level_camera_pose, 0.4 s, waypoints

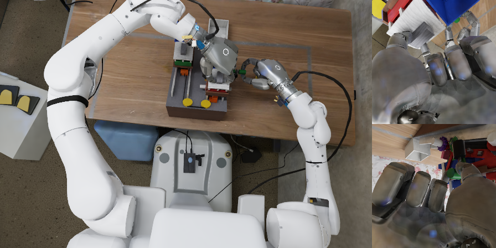R 218 818 367, -56 79 23, -12 19 -97, 14, tips -57 -149 233, -55 -171 234, -29 -143 139, -8 -144 134, 11 -149 126. L 115 739 301, 7 100 -2, 100 -7 -4, 18, tips -61 153 219, -61 181 220, -33 153 124, -12 156 120, 8 161 112. Camera 1037, 0 98 20, 100 0 0
R554704342444579523488519403014t500500500i500500500m500500500r500500500l500500500 L529685325507600498600493496018t500500500i500500500m500500500r500500500l500500500

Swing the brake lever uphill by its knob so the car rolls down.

R554704341444580523488519403000 L529685325507600498600493496000
